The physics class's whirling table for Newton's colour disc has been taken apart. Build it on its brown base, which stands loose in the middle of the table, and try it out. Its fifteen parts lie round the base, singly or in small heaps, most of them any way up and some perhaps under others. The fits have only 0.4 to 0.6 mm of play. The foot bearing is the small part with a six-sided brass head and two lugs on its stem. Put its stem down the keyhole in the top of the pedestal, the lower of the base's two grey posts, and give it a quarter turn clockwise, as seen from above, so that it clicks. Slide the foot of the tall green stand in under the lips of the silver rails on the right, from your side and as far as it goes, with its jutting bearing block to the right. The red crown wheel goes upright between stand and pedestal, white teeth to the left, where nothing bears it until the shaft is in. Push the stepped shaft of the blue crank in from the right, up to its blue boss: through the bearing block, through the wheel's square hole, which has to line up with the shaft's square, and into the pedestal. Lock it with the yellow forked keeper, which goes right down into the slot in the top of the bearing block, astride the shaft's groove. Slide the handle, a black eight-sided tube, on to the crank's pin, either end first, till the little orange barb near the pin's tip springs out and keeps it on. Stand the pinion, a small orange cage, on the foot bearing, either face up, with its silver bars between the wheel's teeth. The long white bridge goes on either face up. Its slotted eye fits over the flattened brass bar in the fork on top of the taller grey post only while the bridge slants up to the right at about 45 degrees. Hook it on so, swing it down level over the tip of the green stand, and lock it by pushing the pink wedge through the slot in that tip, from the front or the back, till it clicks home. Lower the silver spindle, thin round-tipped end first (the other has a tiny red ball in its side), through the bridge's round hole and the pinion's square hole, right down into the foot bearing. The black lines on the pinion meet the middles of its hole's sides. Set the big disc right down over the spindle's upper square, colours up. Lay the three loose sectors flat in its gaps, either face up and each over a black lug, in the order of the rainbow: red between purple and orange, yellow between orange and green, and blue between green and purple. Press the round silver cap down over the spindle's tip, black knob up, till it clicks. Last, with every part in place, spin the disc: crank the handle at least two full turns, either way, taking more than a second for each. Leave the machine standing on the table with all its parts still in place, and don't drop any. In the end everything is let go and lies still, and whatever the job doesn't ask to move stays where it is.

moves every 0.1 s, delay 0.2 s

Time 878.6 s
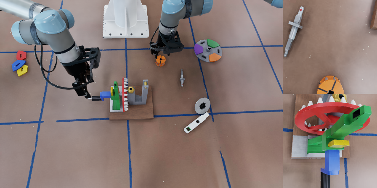C564 R456672334523594473502472404086 L534689393500600499403500476063

L499514501
L499513501
L499512501
L499511501
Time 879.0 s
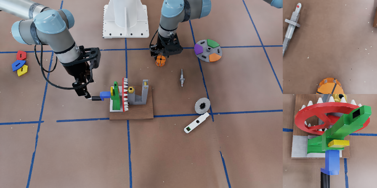C564 R456672334523594473502472404086 L534693393500600499403500476063

L499510501
L499510501
L499509501
L499508501
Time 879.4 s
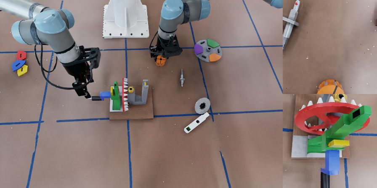C564 R456672334523594473502472404086 L534695393500600499403500475063

L499507501
L499506501
L499506501
L499506501
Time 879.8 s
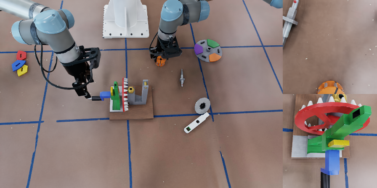C564 R456672334523594473502472404086 L534697393500600499403500476063

L499506501
L499506501
L499505501
L499505501
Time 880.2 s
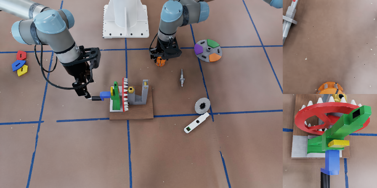C564 R456672334523594473502472404086 L534698393500600499403500475063

L499505501
L498505501
L498505501
L498505501
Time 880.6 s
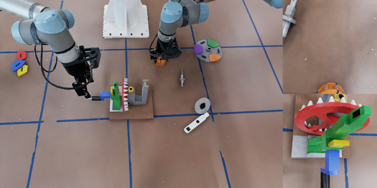C564 R456672334523594473502472404086 L534699393500600499403500475063

L498504501
L499503501
L499502501
L499502501
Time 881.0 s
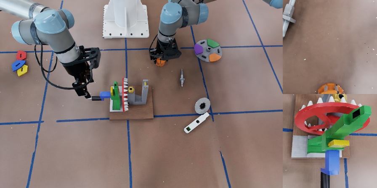C564 R456672334523594473502472404086 L534699393500600499403500475063

L499501501
hold
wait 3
L500500500500501500460
L500500500500501500460
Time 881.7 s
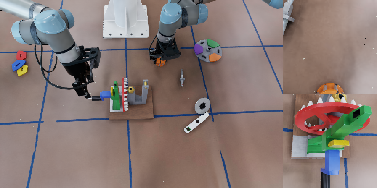C564 R456672334523594473502472404086 L534700393500600499403500476063

L500500500500501500460
hold
L500500500500500500460
L500500500500500500460
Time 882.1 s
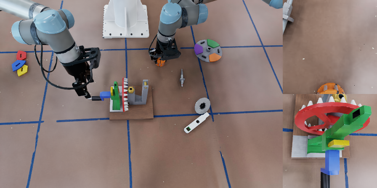C564 R456672334523594473502472404086 L534700393500600499403500476051

L500500500500500500460
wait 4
L500497500
L500494500
L500487500
L500481500
L501470500
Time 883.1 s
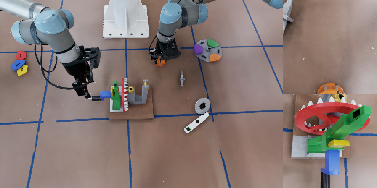C564 R456672334523594473502472404086 L533699393500600499403500477051

L501462500
L501468500
L501476499
L501486499
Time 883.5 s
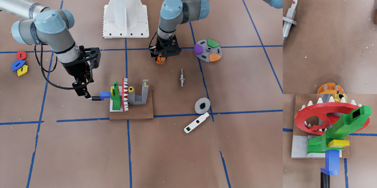C564 R456672334523594473502472404086 L533692393500600499403500477051

L501492499
L501496499
L501497499
L501498499
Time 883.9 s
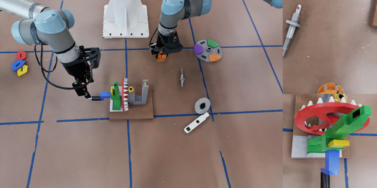C564 R456672334523594473502472404086 L533689393500600499403500477051

hold
hold
hold
hold
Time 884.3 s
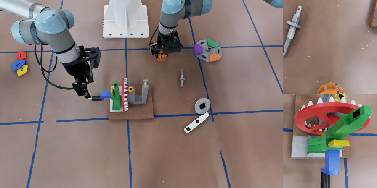C564 R456672334523594473502472404086 L534689393500600499403500476051

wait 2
L496498495500497500490
L487488480500489500490
L473473458500478499490
L459453434500466499490
L448431414500455499490
L457439428500463499490
L454423421500458499490
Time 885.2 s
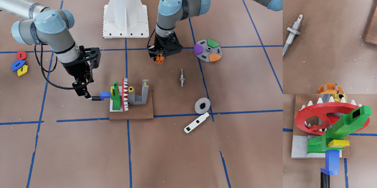C564 R456672334523594473502472404086 L527681382501600499409501458051

L455409419500455500490
L464425436500464500490
L465416437499463500490
L469418445499466500490
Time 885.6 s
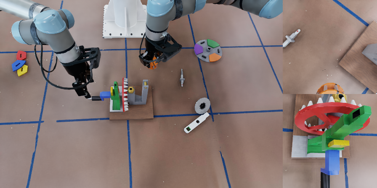C564 R456672334523594473502472404086 L516663362502600500430501428051

L475428455500471500490
L482447468500479500490
L489467481500487500490
L494482490500493500490
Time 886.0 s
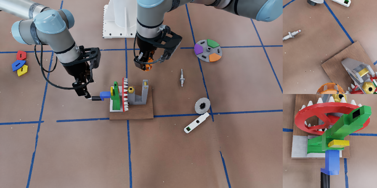C564 R456672334523594473502472404086 L509644350502600500452501412051

L497491495500497500490
L498496498
L499498499
hold
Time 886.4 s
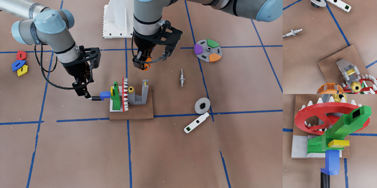C564 R456672334523594473502472404086 L508641348502600500456501410051

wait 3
L494506491500495500490
L483520472500483501490
L472532453499472501490
L471535449499469501490
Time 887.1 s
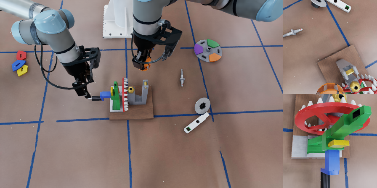C564 R456672334523594473502472404086 L507642345502600500461501408051

L477528459499475501490
L485519473500483501490
L492510485500491501490
L496505492500496500490
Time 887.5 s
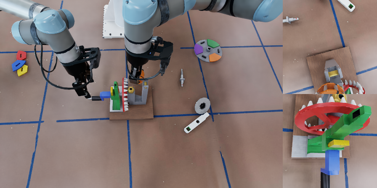C564 R456672334523594473502472404086 L501649336501600500481500402051

L498502496
L499501498
hold
hold
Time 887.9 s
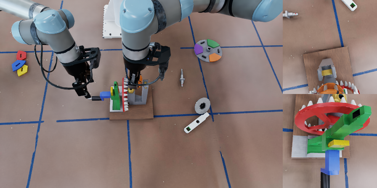C564 R456672334523594473502472404086 L500650334501600500484500401051

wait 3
L500503501
L500506501
L500509501
L500512501
L500514502
L500515502
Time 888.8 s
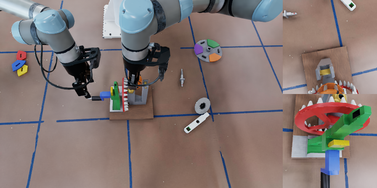C564 R456672334523594473502472404086 L500651333501600499484500401051

L500515502
L501516501
L501516501
L501516501
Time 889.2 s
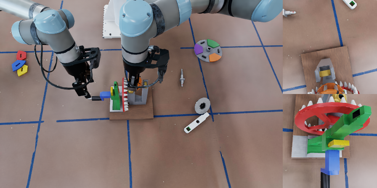C564 R456672334523594473502472404086 L500654333501600499484500401051

L501516502
L501516502
L501513502
L501512502
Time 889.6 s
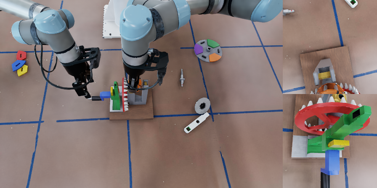C564 R456672334523594473502472404086 L500657333501600499484500401051

L501512502
L501511502
L500511502
L499510502
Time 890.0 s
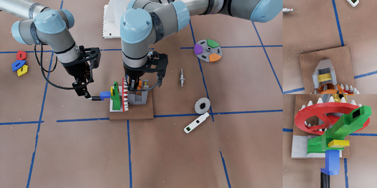C564 R456672334523594473502472404086 L500659333501600499484500401051

L499509501
L497507501
L496505501
L495504502
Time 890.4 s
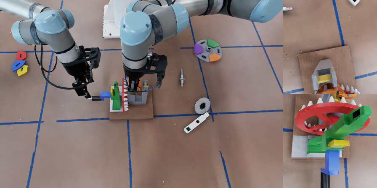C564 R456672334523594473502472404086 L500661333501600500484500401051

L494502502
L494502502
L495502502
L495502501
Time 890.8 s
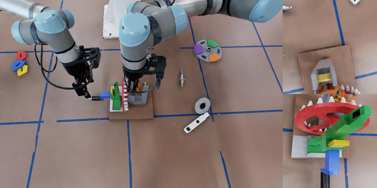C564 R456672334523594473502472404086 L499661333501600500484500401051

L495502501
L495502501
L495501502
L495501502
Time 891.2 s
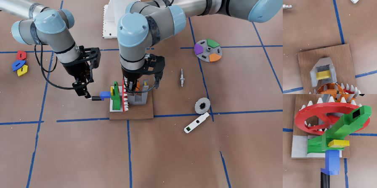C564 R456672334523594473502472404086 L498662333501600500484500401051

L495501502
L495502502
L495502502
L496502501
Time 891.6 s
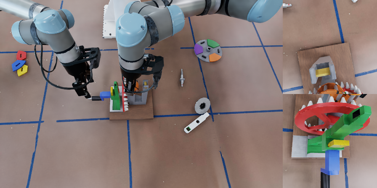C564 R456672334523594473502472404086 L497662333501600500484500401051

L497503501
L498502501
L499502502
L499502502
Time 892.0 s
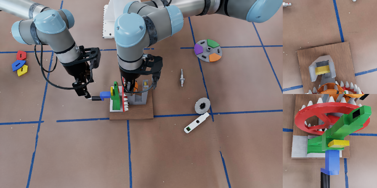C564 R456672334523594473502472404086 L496662333501600500484500401051

L499502502
hold
hold
hold
hold
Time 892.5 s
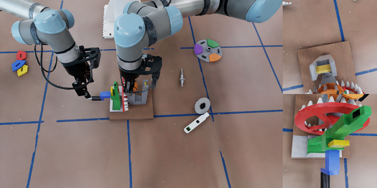C564 R456672334523594473502472404086 L496662334501600500484500401051

hold
L501500499500500500514
L501500499500500500510
L501500499500500500510
L501499499500500500510
L501499500500500500507
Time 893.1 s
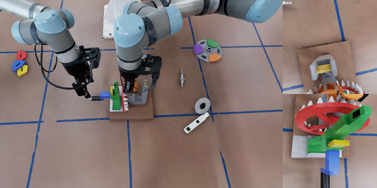C564 R456672334523594473502472404086 L496662334501600500484500401058

L501499500
L501499500
L501499500
L500499500
L500500500
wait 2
L499485500
L499471501
L499451501500500500527
L498435500500500500527
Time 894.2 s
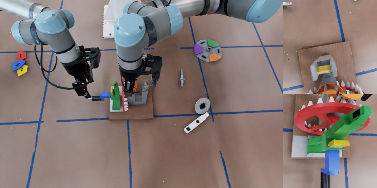C564 R456672334523594473502472404086 L496661334501600500484500401061

L498446500500500500527
L498460500500500501527
L498477500500500501513
L498488500
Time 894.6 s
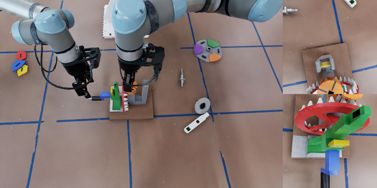C564 R456672334523594473502472404086 L496647334501600500485500401088

L498493500
L498496500
L498497500
hold
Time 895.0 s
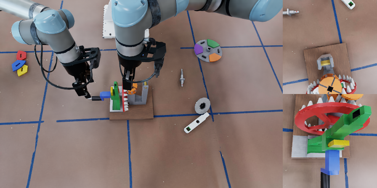C564 R456672334523594473502472404086 L496645334501600500485500401087

hold
hold
hold
hold
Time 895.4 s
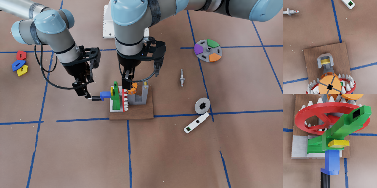C564 R456672334523594473502472404086 L496644334500600500484500401087

L533511480501489495500
L597525446503468487500
L596525447503468487500
L618527440504461485500
L588519458503471489500
L562513472502480493500
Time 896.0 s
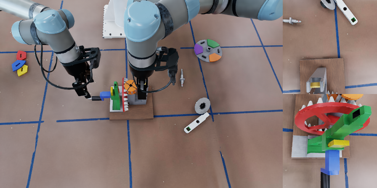C564 R456672334523594473502472404086 L513649323509600503505502400087

L537508485502488496500
L520505493501494498500
L511503497501497499500
L506502498
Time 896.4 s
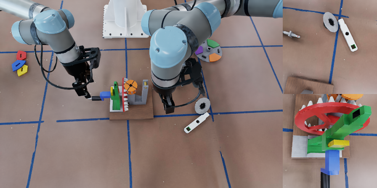C564 R456672334523594473502472404086 L527652317513599506521503402087

L504502499
L502501500
hold
hold
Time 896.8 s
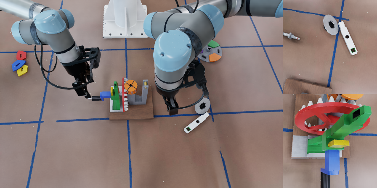C564 R456672334523594473502472404086 L529652316514599507523504403087

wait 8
L521519491500493497500
L572560474501478492500
L627598462502463486500
L619588465502466487500
L594566475501474490500
